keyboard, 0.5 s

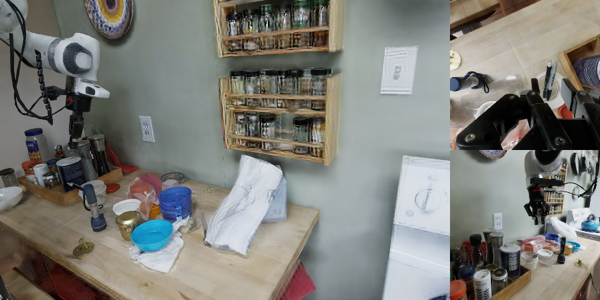R -526 272 908, -29 94 -18, -54 0 84, 32. Camera 517, -3 34 94, 100 8 0

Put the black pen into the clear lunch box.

esc
